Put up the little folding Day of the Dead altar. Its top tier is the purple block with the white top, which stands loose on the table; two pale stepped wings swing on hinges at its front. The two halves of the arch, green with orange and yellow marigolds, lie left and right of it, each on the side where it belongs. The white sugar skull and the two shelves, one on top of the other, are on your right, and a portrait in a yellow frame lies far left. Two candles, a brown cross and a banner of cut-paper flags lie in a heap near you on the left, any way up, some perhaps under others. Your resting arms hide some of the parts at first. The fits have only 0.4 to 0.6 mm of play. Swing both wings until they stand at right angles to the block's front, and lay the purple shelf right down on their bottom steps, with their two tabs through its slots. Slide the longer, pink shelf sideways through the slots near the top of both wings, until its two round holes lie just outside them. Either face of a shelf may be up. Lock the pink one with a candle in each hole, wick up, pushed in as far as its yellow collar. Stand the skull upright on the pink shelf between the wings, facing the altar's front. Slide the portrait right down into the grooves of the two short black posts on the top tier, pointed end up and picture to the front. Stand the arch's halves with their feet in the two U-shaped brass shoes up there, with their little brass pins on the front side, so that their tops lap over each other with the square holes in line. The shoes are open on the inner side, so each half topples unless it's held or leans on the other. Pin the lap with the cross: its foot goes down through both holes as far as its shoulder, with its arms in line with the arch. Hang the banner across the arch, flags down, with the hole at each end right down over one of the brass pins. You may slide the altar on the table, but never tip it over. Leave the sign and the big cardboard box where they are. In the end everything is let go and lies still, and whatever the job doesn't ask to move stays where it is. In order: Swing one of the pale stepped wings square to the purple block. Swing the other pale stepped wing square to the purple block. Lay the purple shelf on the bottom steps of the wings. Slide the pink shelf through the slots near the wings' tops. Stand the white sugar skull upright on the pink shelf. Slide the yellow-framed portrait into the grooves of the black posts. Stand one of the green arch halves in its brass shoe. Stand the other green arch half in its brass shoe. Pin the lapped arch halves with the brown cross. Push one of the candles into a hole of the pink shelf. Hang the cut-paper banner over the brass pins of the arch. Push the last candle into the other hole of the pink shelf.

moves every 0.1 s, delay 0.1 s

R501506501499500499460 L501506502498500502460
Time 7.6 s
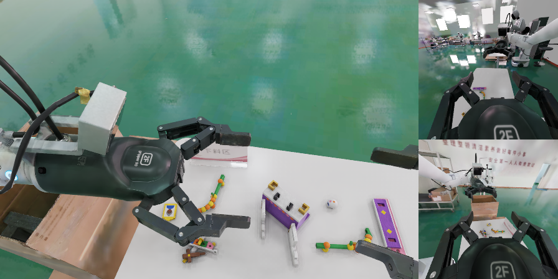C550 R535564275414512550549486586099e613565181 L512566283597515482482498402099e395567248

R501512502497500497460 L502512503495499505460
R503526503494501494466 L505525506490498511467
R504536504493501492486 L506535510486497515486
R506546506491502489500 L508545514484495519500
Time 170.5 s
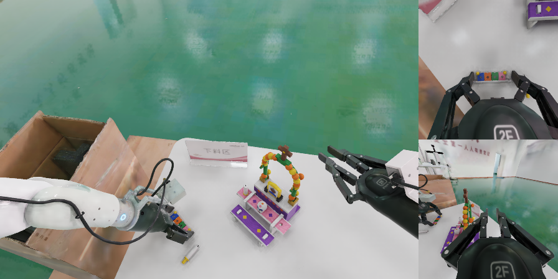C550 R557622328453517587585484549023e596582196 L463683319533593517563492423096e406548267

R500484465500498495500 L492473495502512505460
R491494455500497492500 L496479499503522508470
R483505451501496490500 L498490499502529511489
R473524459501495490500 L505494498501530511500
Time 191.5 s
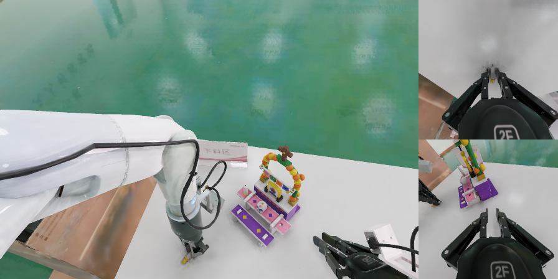C550 R555670298461558571592519534023e604577185 L471681297493598482576494435015e451548278

L500500500500500500491
L500500499500500500491
L501500499500500500491e498505499
L500500500e498505499
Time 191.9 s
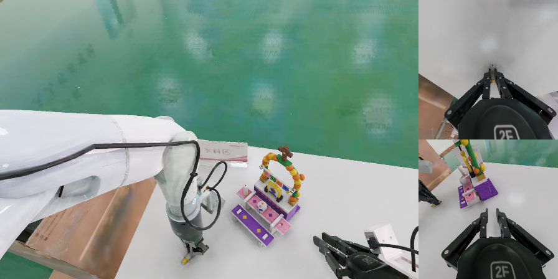C550 R555670298461558571592519534023e604577185 L471681297493598483575494435010e451548278

L499501499
hold
hold
hold
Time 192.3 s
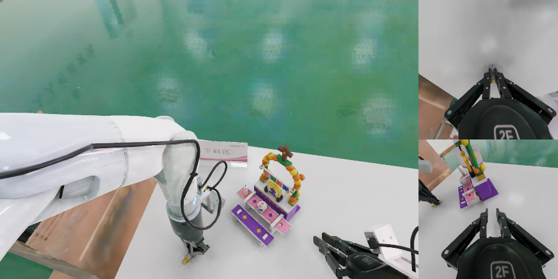C550 R555670298461558571592519534023e604577185 L471681297493598482576494435010e450548278

L499494499
L499488499
L507478503500505493491
L514473505500509485491
L522476508500512476491
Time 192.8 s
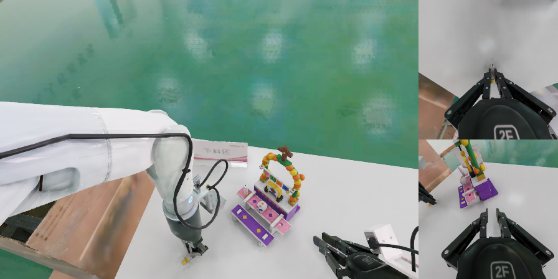C550 R555670298461558571592519534023e604577185 L473676296498598481571488430010e444545278

L528483509500514470491
L529487508503510467491
L529487505505506466491
L528487506509501467491
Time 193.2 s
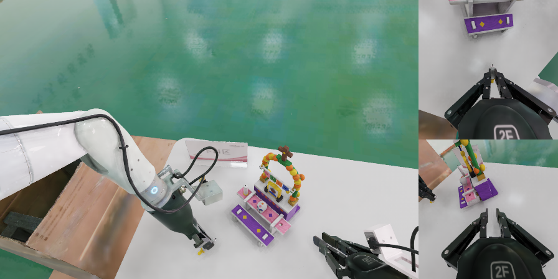C550 R555670298461558571592519534023e604577185 L485669299536591480543465417010e421549273

L528487506510497467491
L528487505513494468491
L530486506515491469491
L531486504517487473491
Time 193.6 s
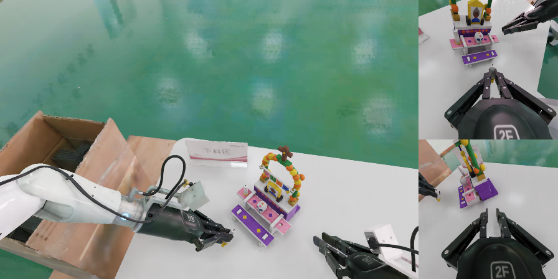C550 R555670298461558571592519534023e604577185 L499664301574567496526465410010e405567256

L534486505518483475491
L539484503519479479491
L542483504518475482491
L546482504516474489491
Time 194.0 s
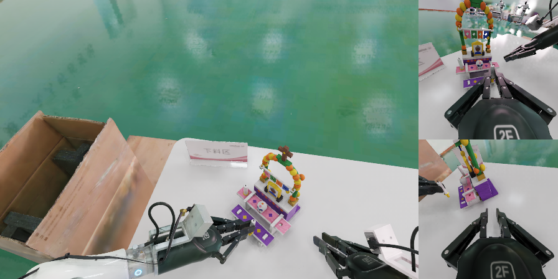C550 R555670298461558571592519534023e604577185 L516656304588531537542486411010e410592226

L548484507514473496491
L536492509508482498491
L521506508501491498491
L506506510501496500491
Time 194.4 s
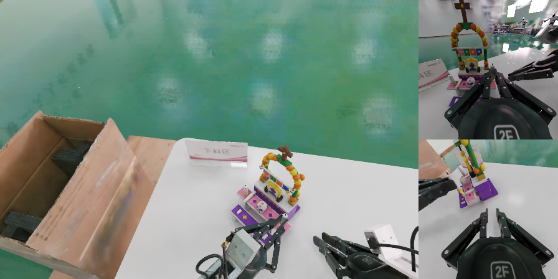C550 R555670298461558571592519534023e604577185 L531656305576523561563495423010e430605202

L504500508
L500499506
L498497505
L497496504
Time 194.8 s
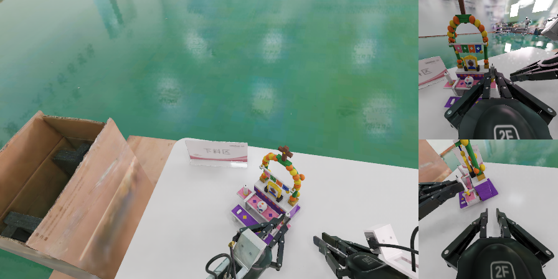C550 R555670298461558571592519534023e604577185 L533656306576522561564494423010e434606202

L497497504
L497498504
L497498504
L498498503
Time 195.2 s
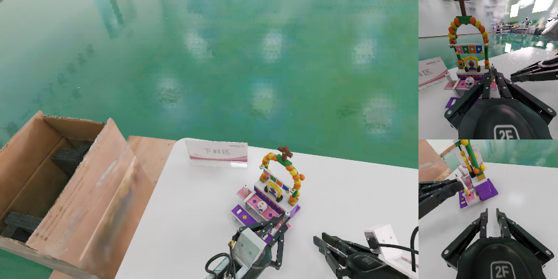C550 R555670298461558571592519534023e604577185 L532656307575522562564495423010e434606203

L499498501
hold
hold
L499502500
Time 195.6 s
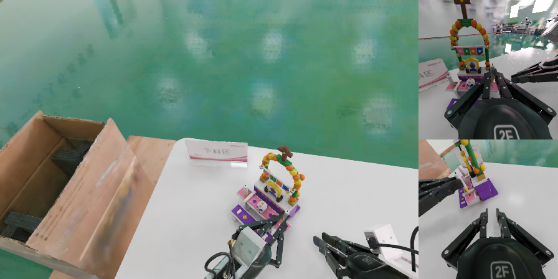C550 R555670298461558571592519534023e604577185 L532655308575522562564495423010e434606203

hold
hold
hold
hold
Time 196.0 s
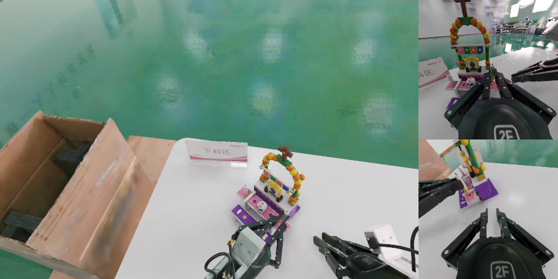C550 R555670298461558571592519534023e604577185 L532656307575522562564495424010e434606203

L499501500
L498503500500501500491
L497505500
L497504500501502500491
L499504500
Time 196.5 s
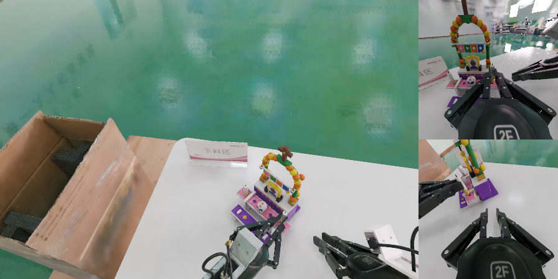C550 R555670298461558571592519534023e604577185 L531657307576522561563495423010e434606204

L500503501
L501502500
L501502500e497499506
L501502501e497499507
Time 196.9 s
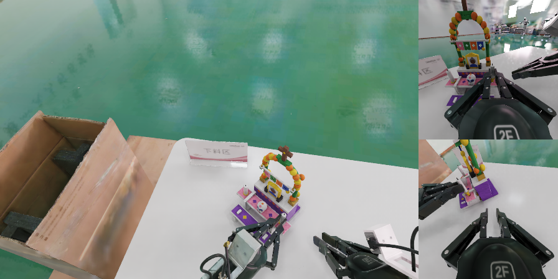C550 R555670298461558571592519534023e604577185 L531659307577522560563496422010e434606206

L500502502
L499503501
L500503500
L501502500
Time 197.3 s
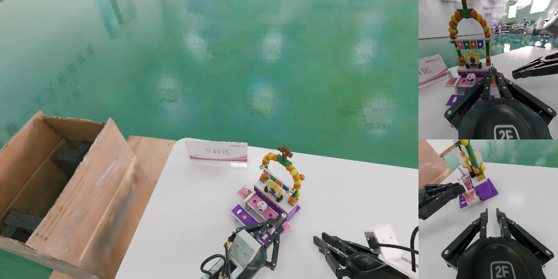C550 R555670298461558571592519534023e604577185 L531659307577521560563496422010e434606208

hold
hold
hold
L500503500
L500505500
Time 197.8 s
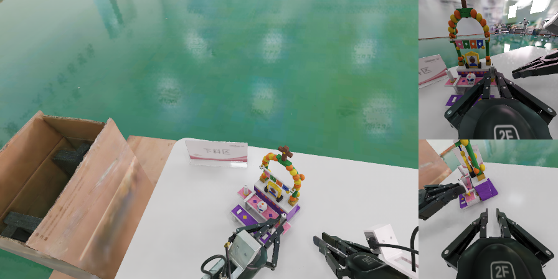C550 R555670298461558571592519534023e604577185 L531660307577521560563496422010e434606208

L500504500
L500504500
L500505500
L500505500
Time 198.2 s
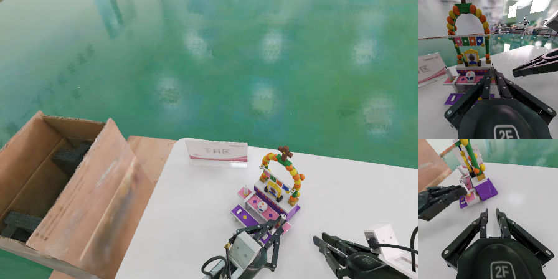C550 R555670298461558571592519534023e604577185 L531662307577521560563496422010e436606209

L500503500500499500515
L500501500500499500515
L499501500499500500512e496499503
Le495499504
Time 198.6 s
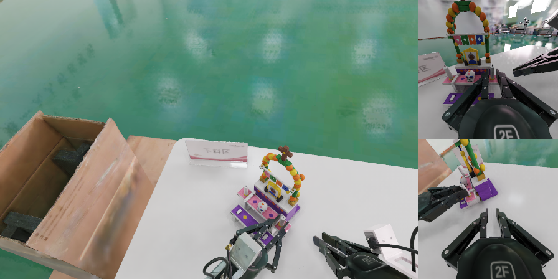C550 R555670298461558571592519534023e604577185 L531662307577521561563495422023e437606209

hold
hold
hold
hold
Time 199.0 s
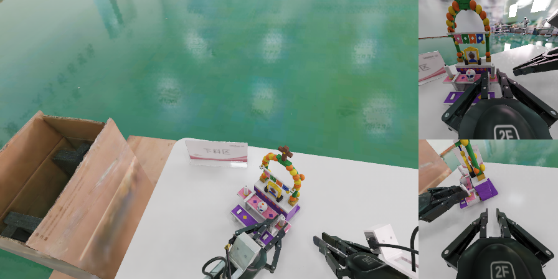C550 R555670298461558571592519534023e604577185 L531663307576522561563495422023e436606210

hold
hold
hold
hold
